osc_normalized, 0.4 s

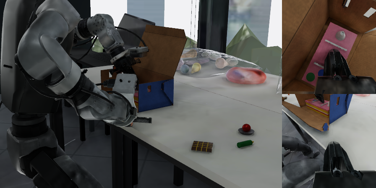R 148 -184 26, 66 63 -41, 70 -72 2, 0. L 276 -11 45, 26 -50 -83, -89 -46 0, 0. Camera -313 -909 326, 54 80 -27, 83 -56 0

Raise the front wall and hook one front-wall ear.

[-0.053, 0.053, -0.014, 0.005, -0.001, -0.039, 1.00, 0.000, 0.000, 0.000, 0.002, 0.009, -0.001, 1.00]
